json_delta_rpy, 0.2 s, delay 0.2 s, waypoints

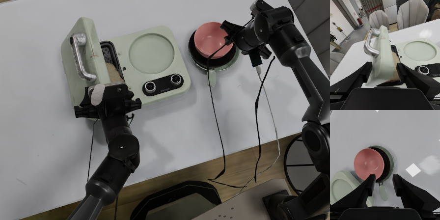R 477 -309 128, 32 -5 -95, -73 -65 -22, 40. L 428 98 182, 87 13 -48, -3 -95 -31, 59. Camera 175 12 763, 26 -8 -96, -29 -96 1

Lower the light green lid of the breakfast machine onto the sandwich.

{"right": {"position": {"x": -0.9, "y": -0.3, "z": 0.4}, "rotation": {"roll": -0.3, "pitch": -0.2, "yaw": 0.0}, "grip": 0.48}, "left": {"position": {"x": -1.8, "y": 14.6, "z": 9.7}, "rotation": {"roll": 1.9, "pitch": -1.9, "yaw": 3.1}}}
